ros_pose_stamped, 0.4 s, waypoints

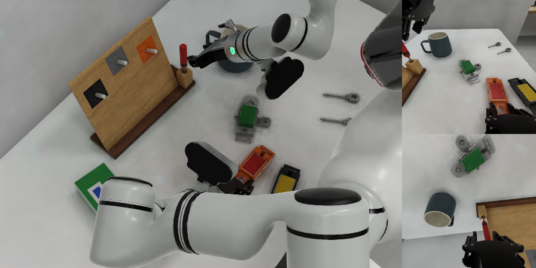R 450 -79 144, 67 -3 -74, 8 100 3, 39. L 237 36 18, 3 -70 -71, -100 -4 0, 32. Camera -31 463 1079, 33 -37 -87, -75 -66 0
right_pose: {position: {x: 0.4503, y: -0.0791, z: 0.1441}, orientation: {x: 0.044, y: 0.932, z: 0.001, w: 0.360}}
right_gripper: {position: 0.0394}
left_pose: {position: {x: 0.2370, y: 0.0363, z: 0.0183}, orientation: {x: 0.668, y: -0.639, z: 0.273, w: 0.264}}
left_gripper: {position: 0.0317}

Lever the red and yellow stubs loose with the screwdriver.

right_pose: {position: {x: 0.4595, y: -0.0712, z: 0.1470}, orientation: {x: 0.003, y: 0.926, z: 0.001, w: 0.378}}
right_gripper: {position: 0.0404}
left_pose: {position: {x: 0.2369, y: 0.0363, z: 0.0184}, orientation: {x: 0.668, y: -0.639, z: 0.273, w: 0.264}}
left_gripper: {position: 0.0205}
